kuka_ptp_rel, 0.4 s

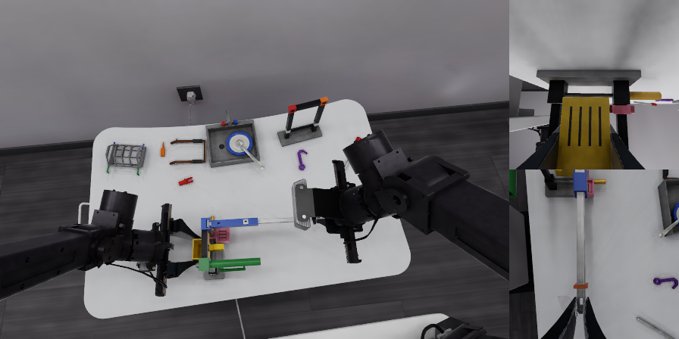R joints 20 85 50 -39 -22 -63, 259 -143 147, 7 44 -90, 100 -8 4, 7. L joints -16 108 40 -7 48 -107, 242 93 65, -8 -76 -64, 99 -10 -1, 40. Camera 135 -7 743, 37 -5 -93, -13 -99 0

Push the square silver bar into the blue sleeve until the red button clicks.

R: PTP_REL {A1 3.33, A2 1.45, A3 1.14, A4 1.56, A5 0.97, A6 3.39}
R: GRIP(0.0)
L: PTP_REL {A1 0.10, A2 0.04, A3 0.11, A4 -0.34, A5 -0.02, A6 0.03}
L: GRIP(0.0)
